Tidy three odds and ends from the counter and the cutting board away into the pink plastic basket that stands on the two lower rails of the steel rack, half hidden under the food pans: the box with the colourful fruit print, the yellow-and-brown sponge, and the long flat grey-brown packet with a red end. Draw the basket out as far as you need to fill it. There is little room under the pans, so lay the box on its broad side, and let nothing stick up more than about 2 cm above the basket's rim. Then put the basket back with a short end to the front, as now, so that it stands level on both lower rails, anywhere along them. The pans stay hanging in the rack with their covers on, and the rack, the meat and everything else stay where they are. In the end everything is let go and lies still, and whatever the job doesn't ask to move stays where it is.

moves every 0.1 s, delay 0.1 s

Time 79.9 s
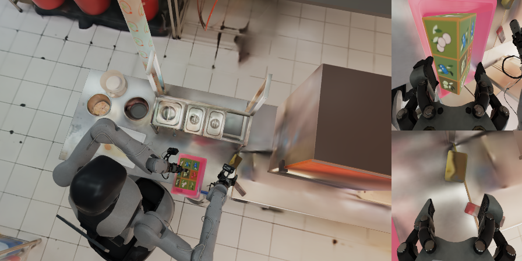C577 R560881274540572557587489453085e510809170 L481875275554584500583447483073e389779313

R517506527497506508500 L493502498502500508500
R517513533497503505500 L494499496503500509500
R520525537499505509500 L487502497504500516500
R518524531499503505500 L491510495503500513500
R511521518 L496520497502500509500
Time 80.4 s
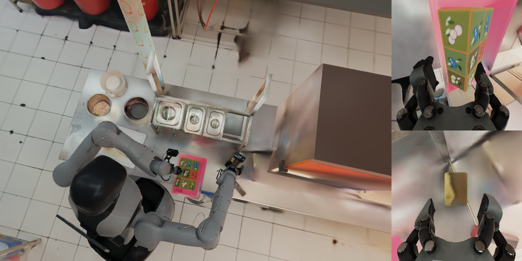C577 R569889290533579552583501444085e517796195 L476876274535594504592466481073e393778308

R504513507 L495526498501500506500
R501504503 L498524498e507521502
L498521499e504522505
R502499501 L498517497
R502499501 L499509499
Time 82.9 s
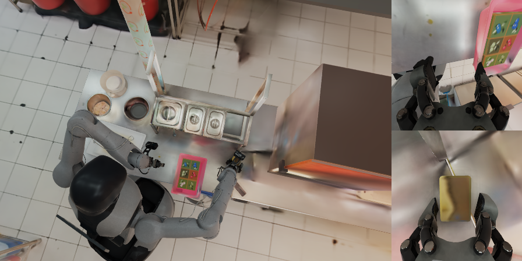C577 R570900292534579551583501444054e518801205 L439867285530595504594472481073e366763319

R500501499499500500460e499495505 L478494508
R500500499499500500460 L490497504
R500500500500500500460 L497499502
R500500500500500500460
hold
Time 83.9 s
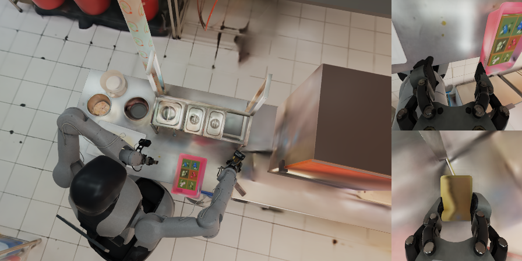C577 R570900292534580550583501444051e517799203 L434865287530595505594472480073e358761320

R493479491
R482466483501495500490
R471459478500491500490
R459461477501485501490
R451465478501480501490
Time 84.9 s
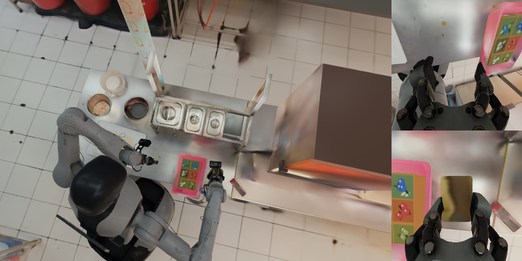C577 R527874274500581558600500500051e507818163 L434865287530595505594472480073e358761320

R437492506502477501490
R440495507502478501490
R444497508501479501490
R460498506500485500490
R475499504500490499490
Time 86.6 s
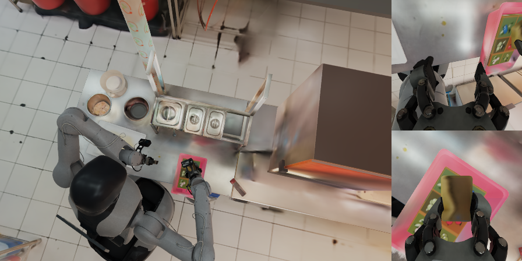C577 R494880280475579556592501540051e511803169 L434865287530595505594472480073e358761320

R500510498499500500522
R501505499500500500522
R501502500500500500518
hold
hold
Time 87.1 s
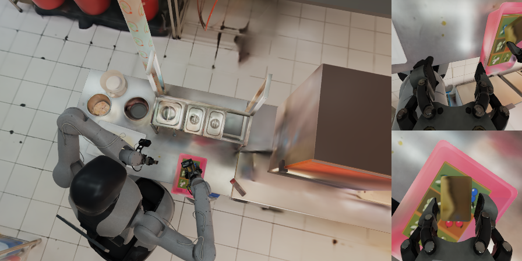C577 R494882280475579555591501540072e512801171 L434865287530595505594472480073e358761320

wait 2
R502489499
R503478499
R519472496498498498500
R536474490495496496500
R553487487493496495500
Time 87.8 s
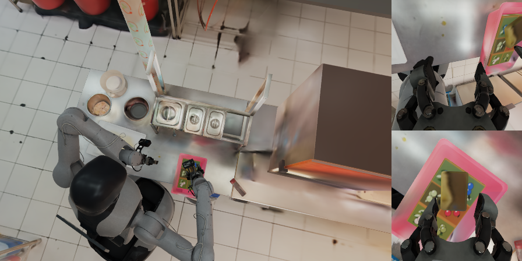C577 R501874276475584549590501544072e511803169 L434865287530595505594472480073e358761320

R559500484492496494500
R562509479490496493500e506471519
R561511478489495494500
R561513478489495494500
R560514478489495493500
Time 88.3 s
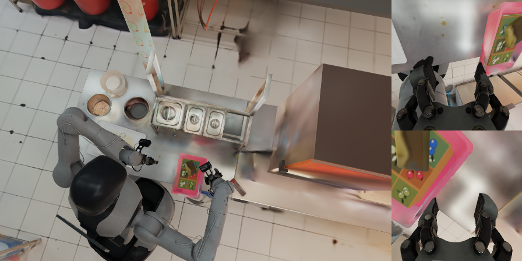C577 R531877267479592533585500553072e513793178 L434865287530595505594472480073e358761320

R558516477490496493492
R558517478490496494492
R557519477490495494490
R558519475489495493494
R552523475488495493493e499501567
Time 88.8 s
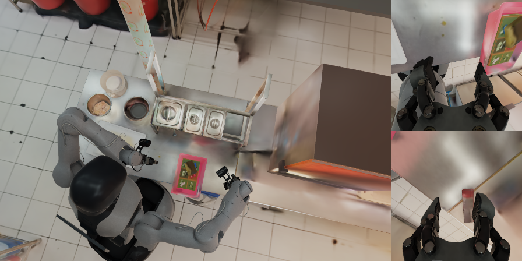C577 R559885258486597520580499560060e515788197 L434865287530595505594472480073e358761320

R546528478489495494500e501523554
R525528487493497496500
R509526492496499498500
R501514497
R501505499
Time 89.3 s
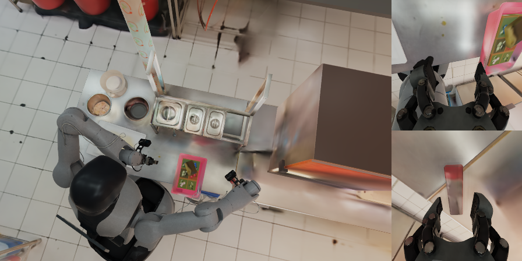C577 R571896252491599510578501563056e515793215 L434865287530595505594472480073e358761320

hold
hold
hold
hold
R499506499
R499513498500498500500
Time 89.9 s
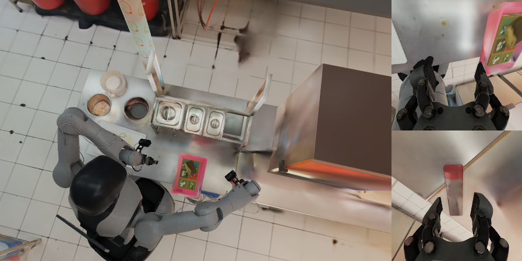C577 R572897253492599510577500563056e515794215 L434865287530595505594472480073e358761320

R499514498
R500512498
R500507499e498504511
R500503500e497501512
R501501497498499499460
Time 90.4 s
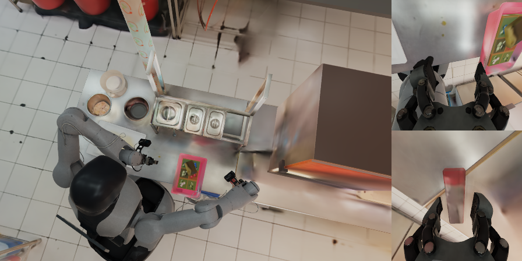C577 R571901252491599510577500564056e515797217 L434865287530595505594472480073e358761320

R501501498499499500460
R501501499500500500460
R501501499500500500473
R500501499500500500474
R500501499500500500474
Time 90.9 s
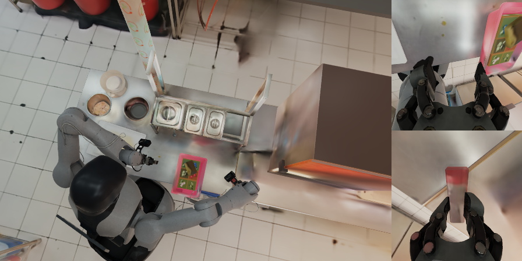C577 R571901252491599510576500565026e514794218 L434865287530595505594472480073e358761320

R499489499500500500474
R498478500
R485464504500498500490
R472457507500496501490
R457460514501494502490e481446497
R448467515501492502490e476448502
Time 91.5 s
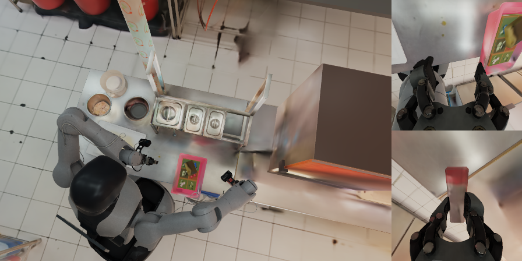C577 R560887254489599509573502568026e510779215 L434865287530595505594472480073e358761320

R443472512500491501490
R443473512500492501490
R441476510500491501490
R441479509501491500490
R439483505501491500490
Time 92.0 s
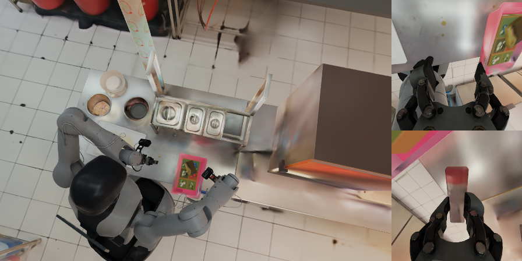C577 R530876258486599506562504579026e498759214 L434865287530595505594472480073e358761320

R439486503500491500490
R438490501500491499490
R437493500501491498490
R441496497501491499490
R446498496501492498490e482487492
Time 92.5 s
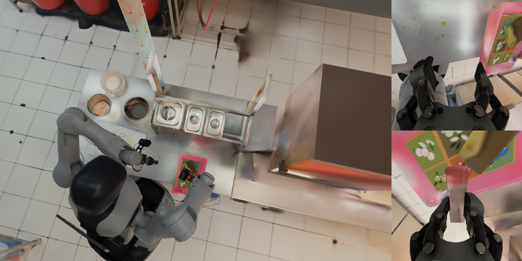C577 R499873257487599505549502587026e485747212 L434865287530595505594472480073e358761320

R461499497501494498490e489492493
R472499499501496500490
R488499501
R497499501
hold
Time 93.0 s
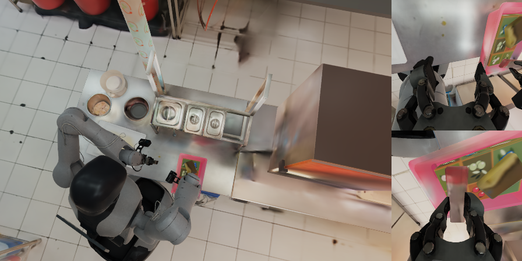C577 R487873256488599505545501590026e481744211 L434865287530595505594472480073e358761320

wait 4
R500507501
R499516501
R497523499
R496526500
R497521499
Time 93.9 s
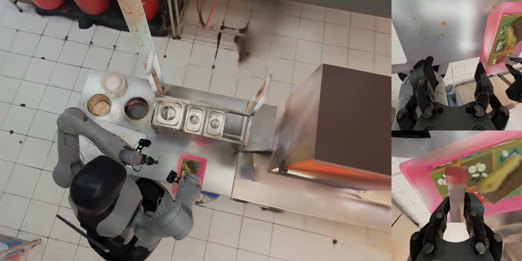C577 R487880257489599506544499590026e484747215 L434865287530595505594472480073e358761320

R498514498e513511505
R499508499499500501524e510507500
R498504500500500501524
R499502499500500500520
hold
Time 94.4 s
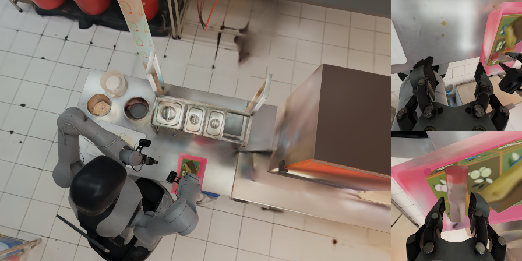C577 R487884257489599506544500590049e488750217 L434865287530595505594472480073e358761320

R499501499
hold
R499501499
hold
R500488498
R501475498
R517471485510499499500
R531473470519498499500e501497408
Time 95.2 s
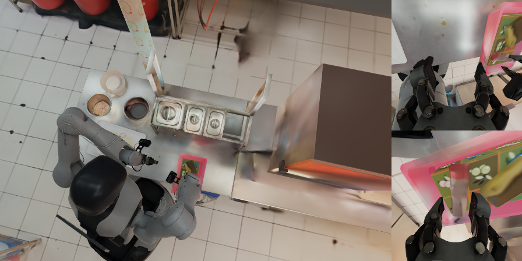C577 R490877254489599510541496591049e486749206 L434865287530595505594472480073e358761320

R536485457524499501500e503512394
R539495456527499501500
R534502456528501500500
R532504458527501498500
R518509466526501495509
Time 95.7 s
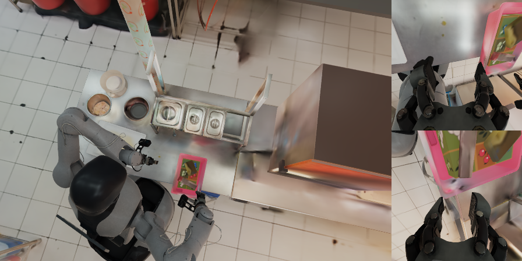C577 R508873233488584553535453581049e487754171 L434865287530595505594472480073e358761320

R509513473525503492509
R490516484524503492516
R481519492523504490511
R472520499523505489517
R467522502523505489512
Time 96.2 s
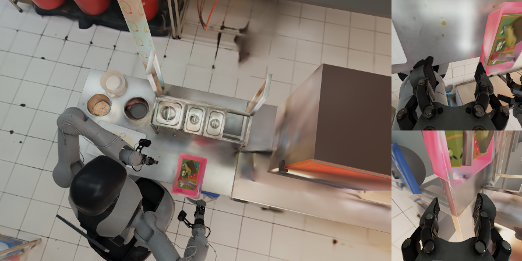C577 R505879226507552585523416549072e491771157 L434865287530595505594472480073e358761320

R464523503523504490518e504575462
R464523503523504490512e464587437
R469518509527504486516e431597430
R464520513531505484510e387618429
R463521516530504486510e378619443
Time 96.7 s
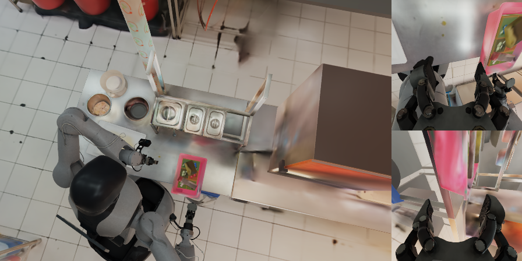C577 R496885222516527595509404526097e484797142 L434865287530595505594472480073e358761320

R458523523529504489505e374622461
R461521529524503494500e402604480
R470516531518503498500e436577496
R488506522510503500500e472540503
R499500507503501500500
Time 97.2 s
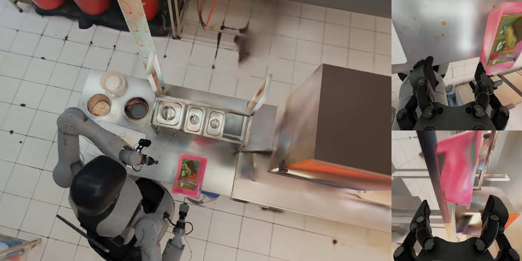C577 R485891227521501598501400501102e456822130 L434865287530595505594472480073e358761320

hold
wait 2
R500502512
R502503523
R505500533501499500500
R506499538e487528509
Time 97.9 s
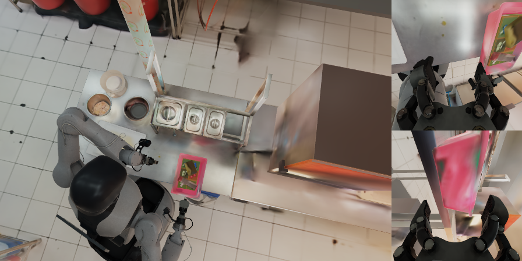C577 R486893235520502598501400502102e454828131 L434865287530595505594472480073e358761320

R505497531e484525508
R507495521502501499500
R504497511
R501498505
R500500502501500500460e489506502
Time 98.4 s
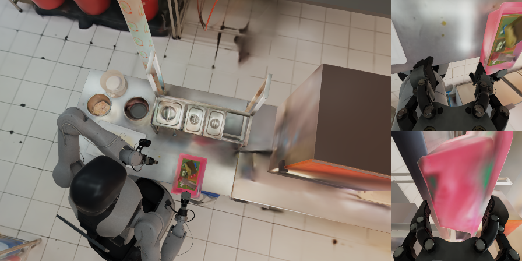C577 R488892244519501598501400501102e451836134 L434865287530595505594472480073e358761320

R500500502500501500460e486506503
R503501500500502500460
R502501499500501500460
R502501499500500500460
R501501499500500500460
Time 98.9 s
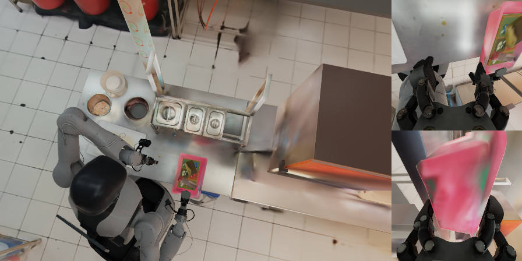C577 R488892245519500598500400500089e448836134 L434865287530595505594472480073e358761320

R501501500
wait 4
R501490501
R501479503
R507466514
R513459525
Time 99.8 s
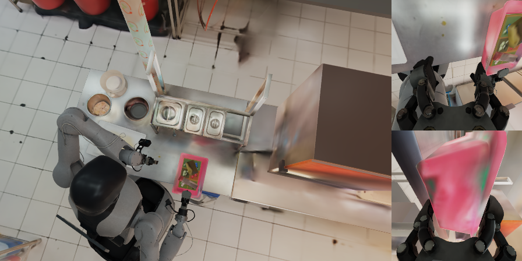C577 R489887246520503598502400503089e450836134 L434865287530595505594472480073e358761320

R521465536504499498490
R524475544504499498490
R524480549504499498490
R521482549505499498490
R517486548504499498490
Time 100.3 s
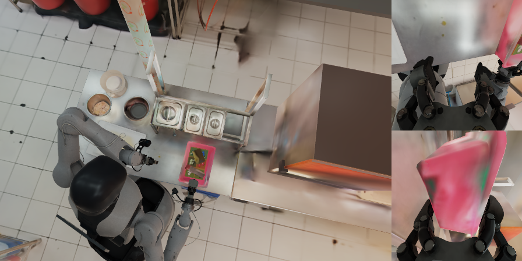C577 R501878266521501598501400501089e460843140 L434865287530595505594472480073e358761320

R513489547503499499490e530525527
R507489536503499499490e524517522
R503490527503498498490
R500492514502499499490
R500493506
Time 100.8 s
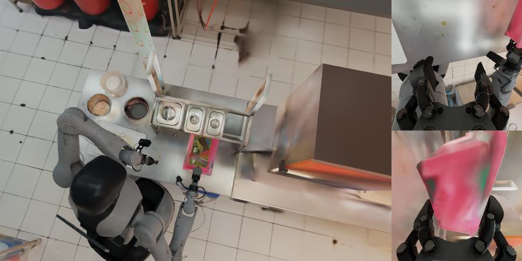C577 R505877281521500598501400500089e468852149 L434865287530595505594472480073e358761320

R498493503
R498493502
R498493502
R498493502
R498494502
R499496501
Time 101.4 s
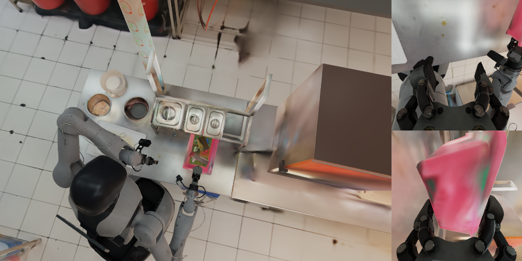C577 R505876282521499598501400499089e469852149 L434865287530595505594472480073e358761320

R499497501
hold
hold
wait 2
R503500511
R505500521
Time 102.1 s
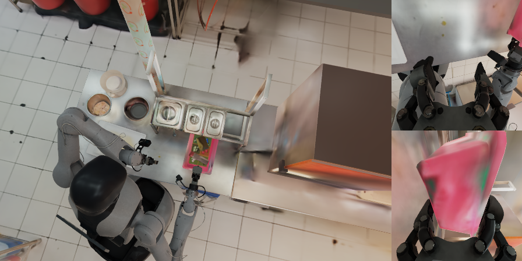C577 R505876284520498598500400498089e470854152 L434865287530595505594472480073e358761320

R508500533
R509500541
R510499545
R510498545
R510498545
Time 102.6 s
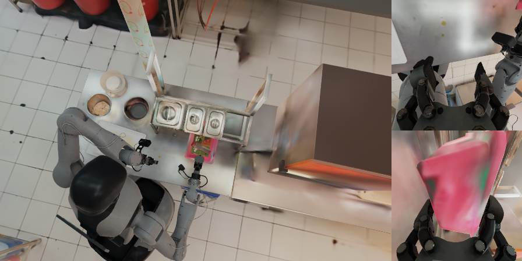C577 R509876303520499598500400499089e474863167 L434865287530595505594472480073e358761320

R510498545
R510498545
R509498545
R508498542
R507499540
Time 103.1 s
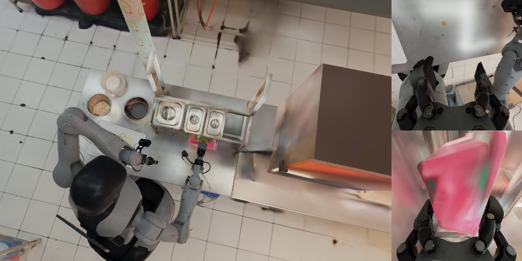C577 R513876324520499598500400499089e477869187 L434865287530595505594472480073e358761320

R506500534
R505500529
R504501526
R503501525
R501502516499499500490
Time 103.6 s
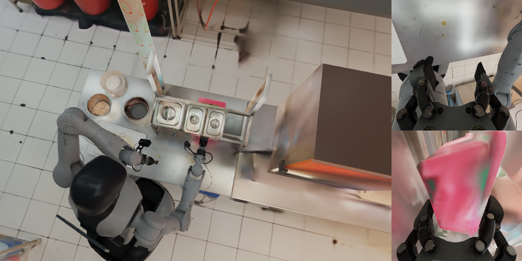C577 R516877339520499598500400499089e479870201 L434865287530595505594472480073e358761320

R499503507498499501490
R499505502498500501514
R499504501499500501512
R499503501500500500510
R498506500
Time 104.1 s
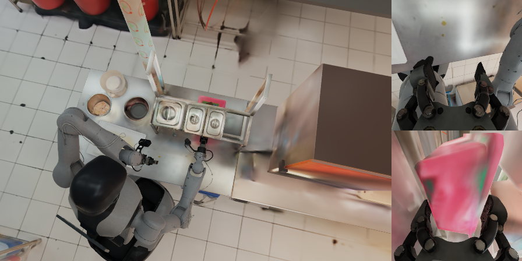C577 R517876340520499598500400499100e479870204 L434865287530595505594472480073e358761320

R498508500
R498507500
R498508500
R498506500
R499504500
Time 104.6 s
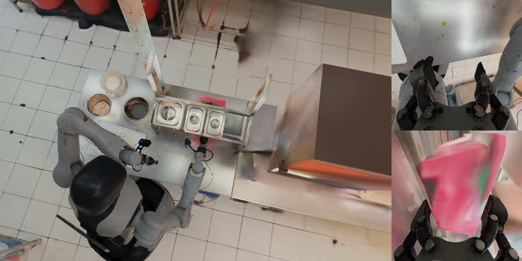C577 R516877341520500598500400500100e479870204 L434865287530595505594472480073e358761320

R499503500
R499502500
hold
hold
hold
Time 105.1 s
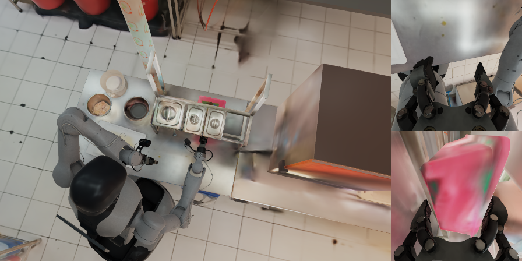C577 R516878341520500598500400500100e479870202 L434865287530595505594472480073e358761320

hold
R498500490
R497500481
R497500469
R495500463
R494501460
R494500461
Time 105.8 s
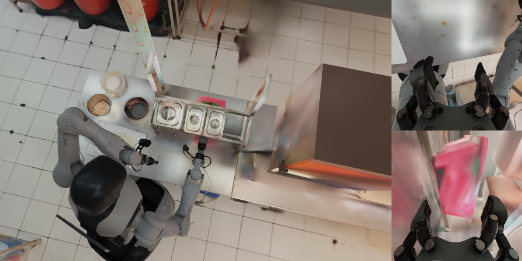C577 R513878326520500598501400500100e477870191 L434865287530595505594472480073e358761320

R496499470
R497500478
R500499489
R501499496
R502497499
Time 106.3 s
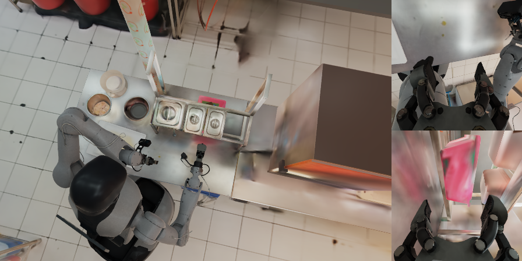C577 R511878317520501598500400501100e476868180 L434865287530595505594472480073e358761320

R502498499
R502498499
R502498500
R501498500
hold
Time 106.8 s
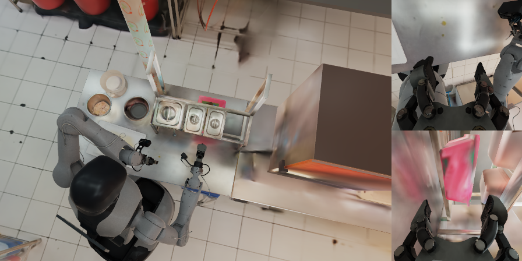C577 R511878317520500598500400500100e476868180 L434865287530595505594472480073e358761320

hold
hold
hold
hold
hold
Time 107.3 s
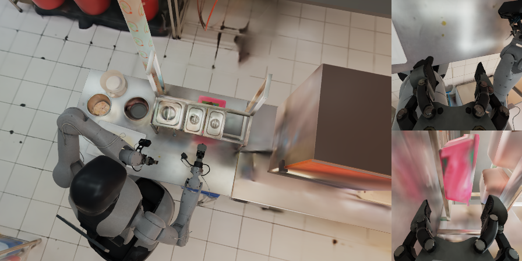C577 R511878317520500598500400500100e476868180 L434865287530595505594472480073e358761320

hold
hold
hold
hold
hold
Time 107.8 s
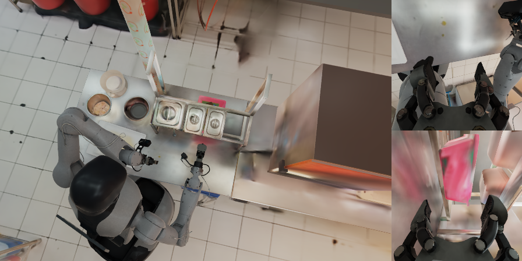C577 R511878317520500598500400500100e476868180 L434865287530595505594472480073e358761320

done
